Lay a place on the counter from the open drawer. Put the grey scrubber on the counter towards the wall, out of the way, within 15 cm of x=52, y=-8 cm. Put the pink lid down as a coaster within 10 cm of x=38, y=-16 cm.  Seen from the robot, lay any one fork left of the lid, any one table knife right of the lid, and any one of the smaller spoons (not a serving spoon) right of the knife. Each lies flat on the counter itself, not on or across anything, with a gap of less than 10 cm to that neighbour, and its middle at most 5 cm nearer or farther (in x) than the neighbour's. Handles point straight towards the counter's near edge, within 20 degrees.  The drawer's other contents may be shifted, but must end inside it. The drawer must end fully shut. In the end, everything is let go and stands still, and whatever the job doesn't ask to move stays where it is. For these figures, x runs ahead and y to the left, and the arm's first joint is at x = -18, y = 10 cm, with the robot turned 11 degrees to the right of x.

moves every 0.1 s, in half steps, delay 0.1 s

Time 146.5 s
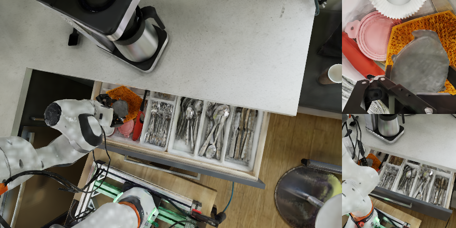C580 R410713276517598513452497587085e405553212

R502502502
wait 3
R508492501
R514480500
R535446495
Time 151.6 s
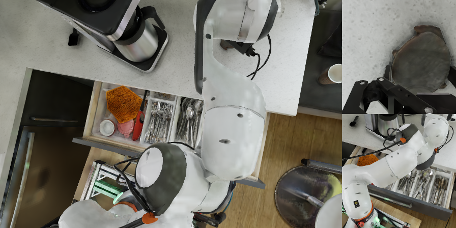C580 R532691341500600502427499569087e493602229

R499498494
R499498496
R499498496
R499498496
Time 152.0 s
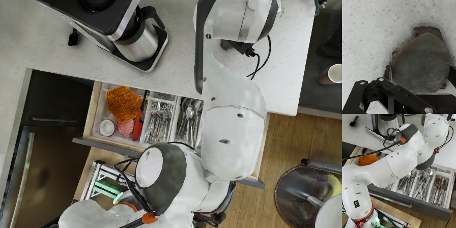C580 R532691340500600501428499569087e493602229

R498498498
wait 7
R498484500
R498470500
R493442493500496500500
R489418489500494500500
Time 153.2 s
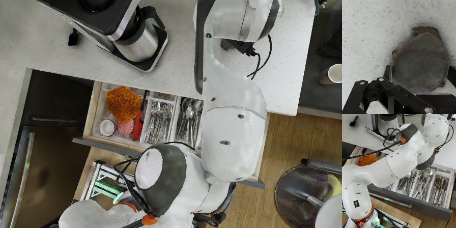C580 R532689340500600501428499569087e493600228

R467426461500480500500
R444444434500466500500
R414472392498448502500
R395494363498434502500
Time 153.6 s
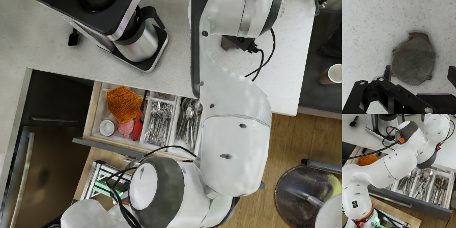C580 R528678336500600500422500563087e494592222

R381504345502426500500e493364356
R377508336504422499500e475364353
R367510329502420498500
R362508328502420498500
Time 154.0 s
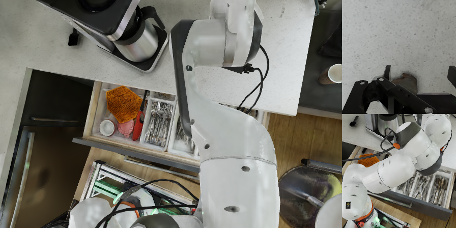C580 R513677317499600500406499533087e495578204

R365502335504420499500
R374496344506422499500e420396376
R380494353506420499500e417410380
R383494361506420497500
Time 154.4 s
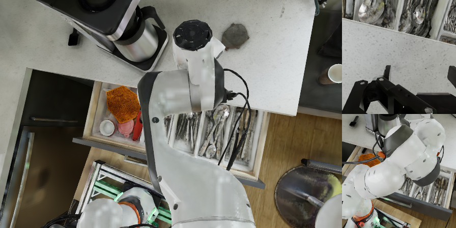C580 R492678291498600497400498494087e490565184

R375496376506418497494
R369498394508414497494
R363504421509412493485
R356506444509410493490
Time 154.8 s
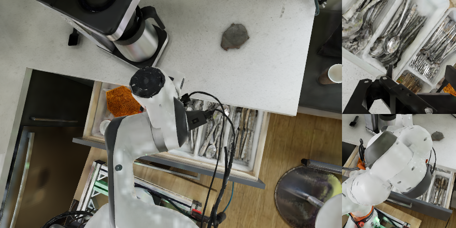C580 R473681267502600492411498455080e482558169

R348508474509408493478
R344508493507408493487
R341510515505408493472
R337514531503410490482
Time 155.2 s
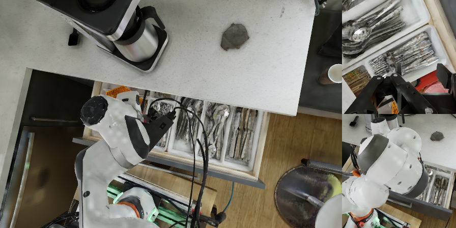C580 R451686254512599490439499421057e479556169

R335520543502410488467
R334526548502408484476e393450667
R351548555504420484477e336444670
R368568563504432486487
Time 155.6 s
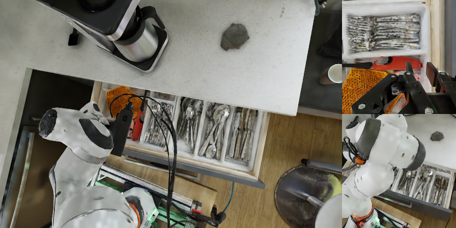C580 R427692249522597492478497403024e472552186

R409576577507452493492
R438574589511468495500e342496624
R453554597514480500500e404514598
R456540591516486504500e461528584
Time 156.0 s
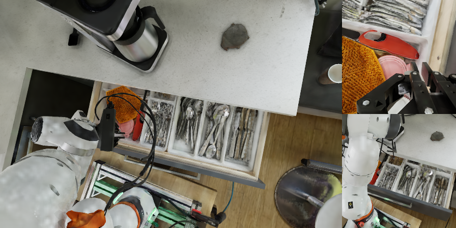C580 R417704248530595493499493400013e451548206

R454526575513492510500
R452514556508496513500
R451504546506498515500
R454500542506498515500
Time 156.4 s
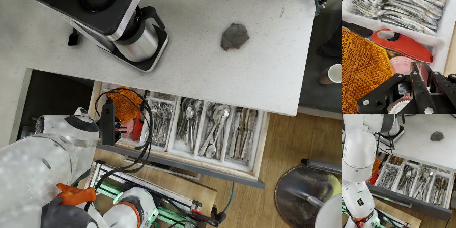C580 R418708253534594498503496400013e446550213

R454498542506498515500
R452496540506498513500
R459496535505498511500
R473498523503498508500
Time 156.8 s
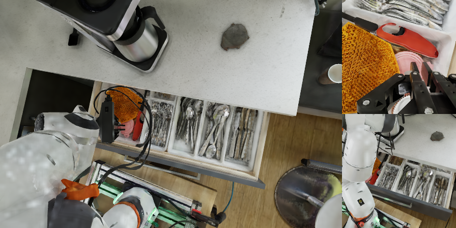C580 R414708257530595499504498400013e447551214

R487500510
hold
hold
R503500496
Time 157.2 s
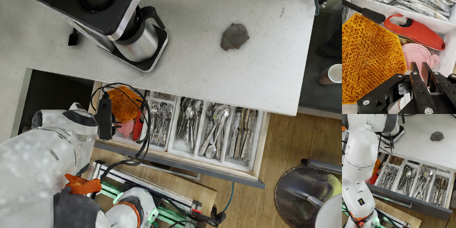C580 R411708259527596500504499400013e448552216

R502498498
R504498499
R502498498
R502498498
R504498499
R504498499
R502498498
R508508497
R512520498502500498500
R523538497504500499500
R523554495506500501500
R515558490
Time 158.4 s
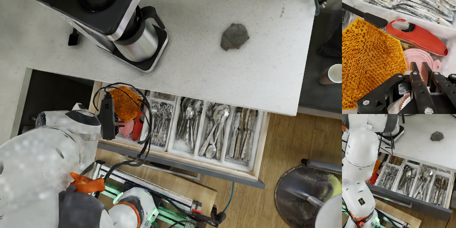C580 R415710260529596503506501400013e449553217

R508558489
R499552492
R496544499
R495538505
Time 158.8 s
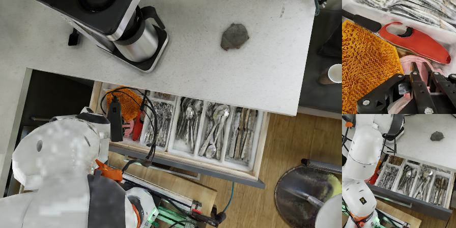C580 R418717258527596504507502400013e453557222

R497534506
R499532504
R502530502
R502530502
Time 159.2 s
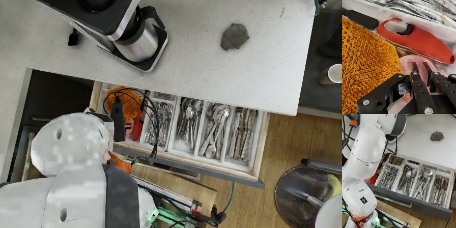C580 R417721258526597504507502400013e455560226

R504528503501504496500
R503524504501504496506
R503518508501504494506
R505520511499504494512
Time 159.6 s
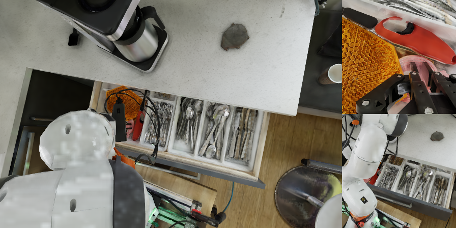C580 R417722258525597504507503400017e456562227

R505520511499506494508
R504522513497506496515
R504522513497506496509
R504524515495506495515
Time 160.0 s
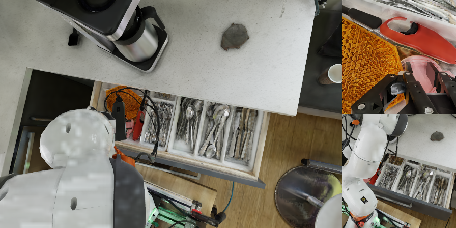C580 R417722260525597505506503400033e456562228

R504524513495504495508
R504524515493504495515
R504524513493504495509
R504526513491504495515
